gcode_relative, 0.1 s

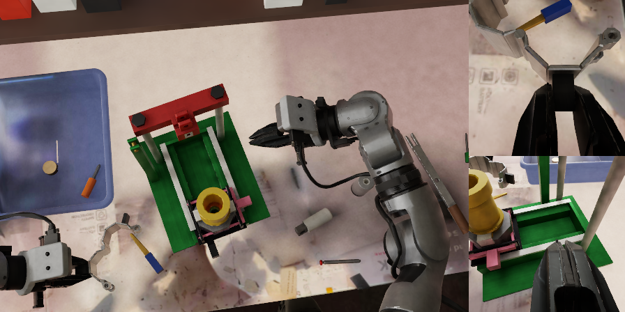R 351 -35 120, 0 90 -43, 100 -1 0, 2. L 182 254 42, 0 -71 -70, -99 -7 7, 14. Camera 107 22 899, 27 -3 -96, -9 -100 0

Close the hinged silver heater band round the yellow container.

T1 G91 G1 X0.0 Y0.0 Z0.0 A0.0 B0.0 C0.0 S1.3
T2 G91 G1 X10.3 Y-20.4 Z8.6 A-2.5 B-0.7 C0.8 S0.0
